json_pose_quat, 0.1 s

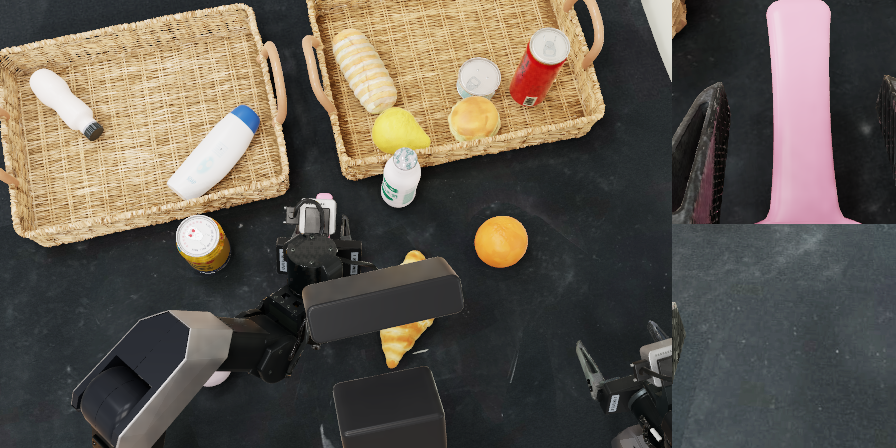R 141 -321 98, 89 3 -46, 3 -100 0, 94. L 387 2 63, 79 -23 -56, -27 -96 1, 52. Camera 72 59 1142, 28 -7 -96, -23 -97 0
{"right": {"position": [0.141, -0.321, 0.098], "rotation": [0.008, -0.854, -0.015, -0.520], "gripper": 0.094}, "left": {"position": [0.387, 0.002, 0.063], "rotation": [0.069, 0.876, -0.120, 0.461], "gripper": 0.052}}

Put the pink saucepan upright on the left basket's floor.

{"left": {"position": [0.386, 0.002, 0.055], "rotation": [0.067, 0.878, -0.125, 0.457], "gripper": 0.010}}
